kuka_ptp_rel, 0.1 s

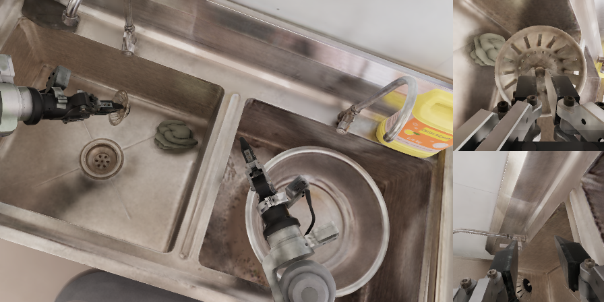R joints -83 61 20 129 91 -15 17, 436 -56 104, 79 57 -22, 6 -44 -90, 39. L joints 47 -12 11 -106 -138 26 -3, 451 221 24, 49 -67 -55, 24 -50 83, 11. Camera 139 49 863, 34 -9 -94, 29 -94 19

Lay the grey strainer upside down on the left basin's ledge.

R: PTP_REL {A1 0.32, A2 1.04, A3 -0.76, A4 -0.48, A5 0.51, A6 0.06, A7 -0.46}
R: GRIP(40.0)
L: PTP_REL {A1 0.56, A2 -0.12, A3 0.00, A4 -0.19, A5 -0.05, A6 -0.44, A7 1.58}
L: GRIP(0.0)
